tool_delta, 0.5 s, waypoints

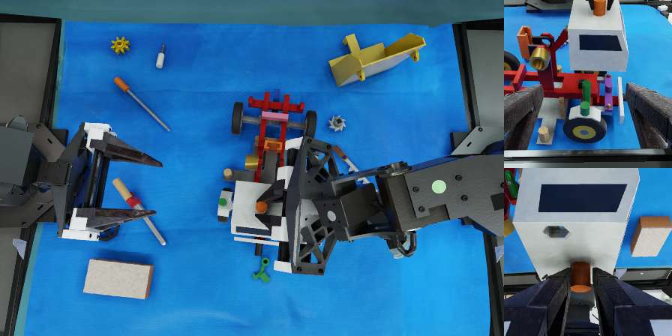R 24 459 53, -50 87 6, -11 1 -99, 15. L -133 460 81, 99 12 -7, -7 -2 -100, 62. Camera 657, 1 97 23, 100 -1 0

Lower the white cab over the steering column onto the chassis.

R507500513500500502485 L500500500500500500501
